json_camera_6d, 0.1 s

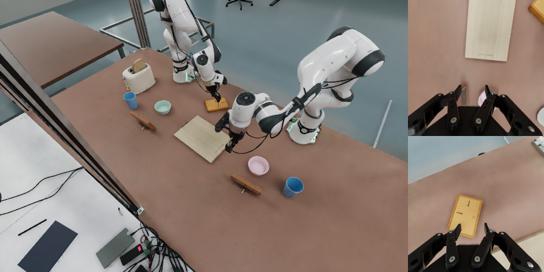R 83 -265 1375, 27 45 85, 49 69 -53, 65. L 150 57 1025, -3 56 83, 59 -66 47, 66. Camera 1056, -1 -60 -80
{"right": {"position": [0.083, -0.265, 1.375], "rotation": [0.825, -0.564, 0.035, 0.494, 0.691, -0.528], "gripper": 0.065}, "left": {"position": [0.150, 0.057, 1.025], "rotation": [-0.806, -0.503, 0.311, 0.591, -0.659, 0.466], "gripper": 0.066}}

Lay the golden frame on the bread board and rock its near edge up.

{"right": {"position": [0.087, -0.262, 1.381], "rotation": [0.826, -0.563, 0.034, 0.493, 0.691, -0.529], "gripper": 0.055}, "left": {"position": [0.150, 0.057, 1.025], "rotation": [-0.806, -0.503, 0.312, 0.591, -0.659, 0.465], "gripper": 0.066}}
